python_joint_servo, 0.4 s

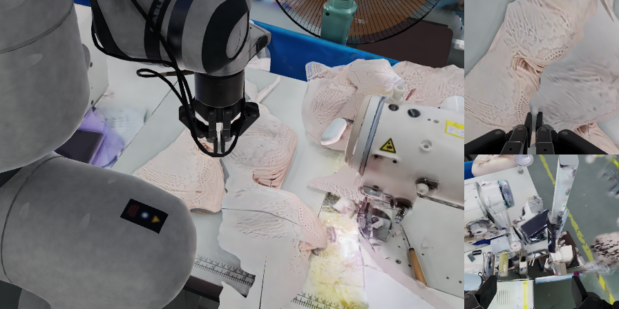R joints -2 -64 -9 -162 -5 126 -7, 350 -359 402, 48 0 -88, 1 -100 0, 89. L joints 24 2 -1 -155 0 157 -24, 375 458 79, -1 0 -100, 72 -69 0, 9. Camera -103 13 724, 53 46 -71, 67 -75 1
right.servo_j([-0.031, -1.116, -0.151, -2.826, -0.085, 2.206, -0.116])
right.gripper.move(0.089)
left.servo_j([0.415, 0.041, -0.025, -2.705, -0.001, 2.734, -0.427])
left.gripper.move(0.009)

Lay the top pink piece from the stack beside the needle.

left.servo_j([0.366, 0.065, -0.053, -2.790, -0.005, 2.848, -0.626])
left.gripper.move(0.000)
